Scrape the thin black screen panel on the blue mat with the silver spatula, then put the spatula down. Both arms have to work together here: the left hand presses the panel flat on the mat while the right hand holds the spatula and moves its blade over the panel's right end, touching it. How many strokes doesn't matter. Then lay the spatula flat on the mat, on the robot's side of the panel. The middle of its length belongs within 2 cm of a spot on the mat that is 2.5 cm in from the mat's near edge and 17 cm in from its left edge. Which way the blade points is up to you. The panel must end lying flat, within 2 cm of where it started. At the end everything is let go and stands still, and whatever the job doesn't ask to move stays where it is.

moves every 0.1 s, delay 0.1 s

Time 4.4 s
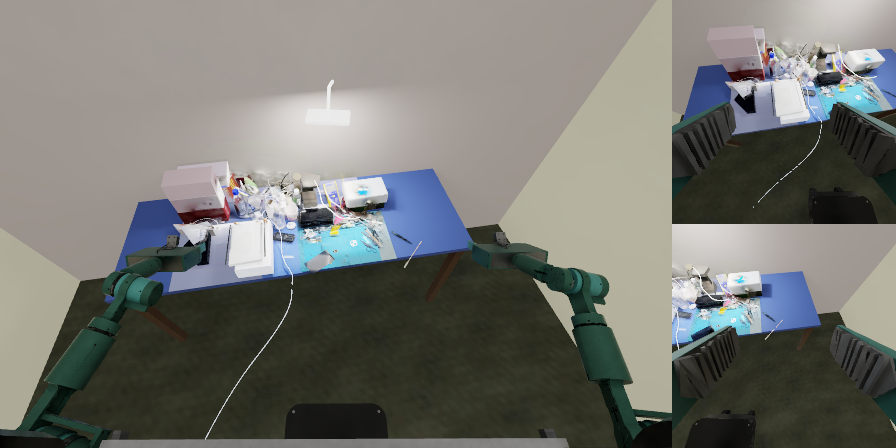C552 R613689379498567575600500503080e618642252 L383692375501566575600498501080e381642249 E500552

B518502507
B518503507
B519503506
B519503506
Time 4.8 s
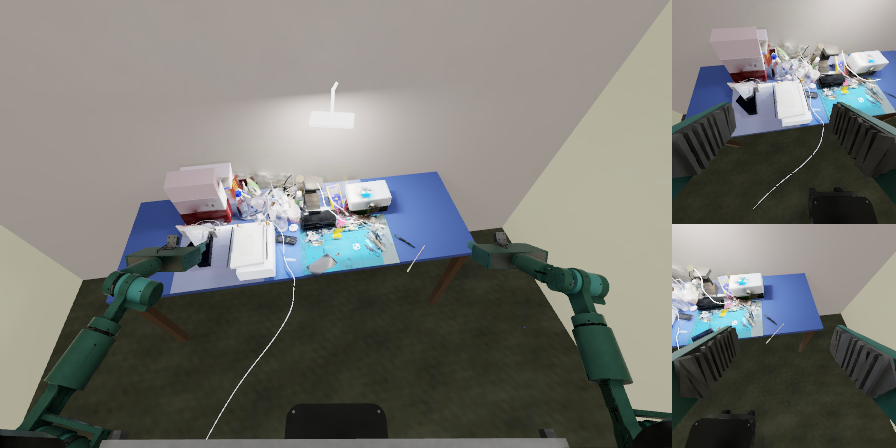C552 R613689379498567575600500503080e618642252 L383692375501566575600498501080e381642249 E500552

B519502506
B519502506
B518502507
B518502507
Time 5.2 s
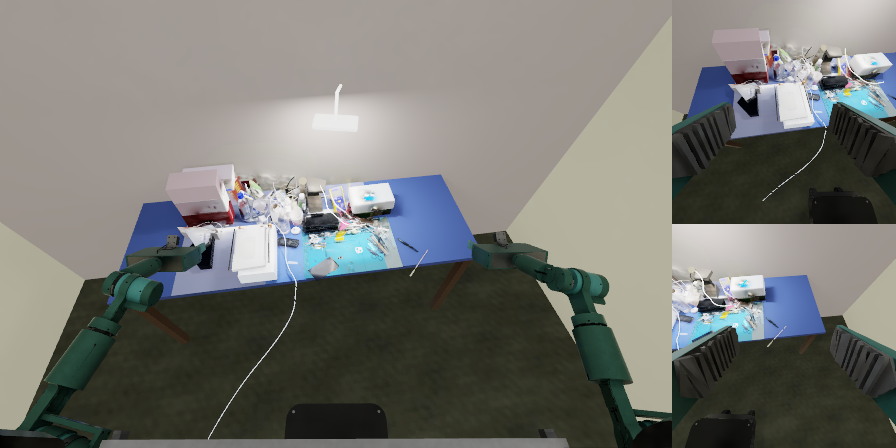C552 R613689379498567575600500503080e618642252 L383692375501566575600498501080e381642249 E500552

B518502507
B519502507
B519502506
B519502506
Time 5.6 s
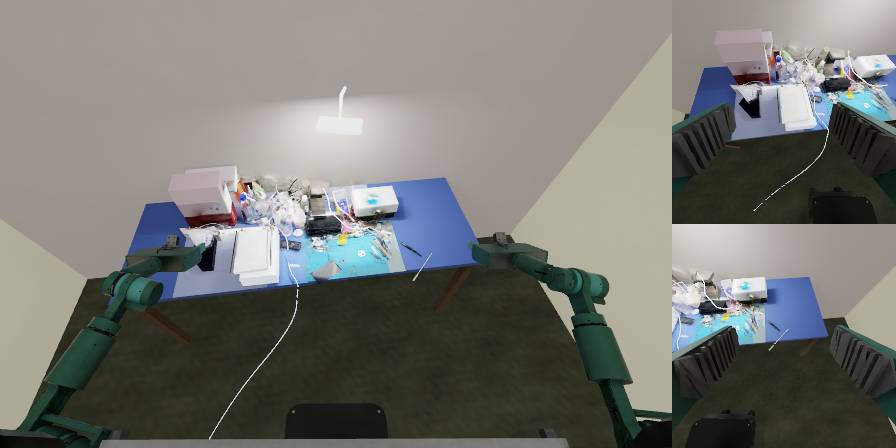C552 R613689379498567575600500503080e618642252 L383692375501566575600498501080e381642249 E500552

B519502506
B519502507
B519502507
B519502506
